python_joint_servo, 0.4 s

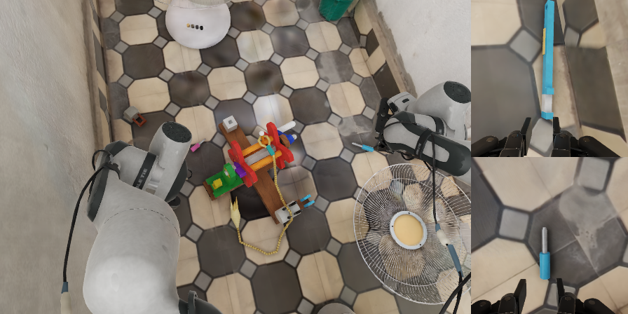R joints -49 31 19 -113 -16 140 -80, 530 -521 79, 0 0 -100, 86 -51 0, 38. L joints 3 22 -4 -125 33 127 161, 489 287 78, -23 42 -88, 18 90 39, 27. Camera 308 115 1003, 27 -14 -95, -21 -97 8
right.servo_j([-0.859, 0.532, 0.338, -1.964, -0.276, 2.450, -1.392])
right.gripper.move(0.038)
left.servo_j([0.050, 0.382, -0.074, -2.173, 0.580, 2.214, 2.815])
left.gripper.move(0.027)

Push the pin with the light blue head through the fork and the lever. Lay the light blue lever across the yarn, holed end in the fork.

right.servo_j([-0.840, 0.575, 0.316, -1.956, -0.301, 2.485, -1.372])
right.gripper.move(0.039)
left.servo_j([0.060, 0.373, -0.064, -2.224, 0.604, 2.258, 2.797])
